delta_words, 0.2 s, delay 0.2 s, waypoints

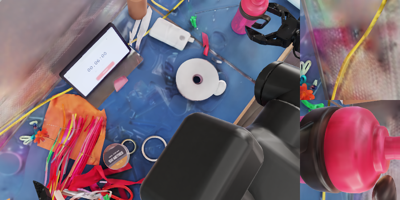R 346 1112 480, -74 34 58, 61 -1 79, 94. L -377 1017 -89, -47 56 68, 82 0 57, 103. Camera 1214, 0 99 17, 100 0 0

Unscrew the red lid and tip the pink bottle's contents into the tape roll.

R left 14 down 6 away 10 cw 1 close 1
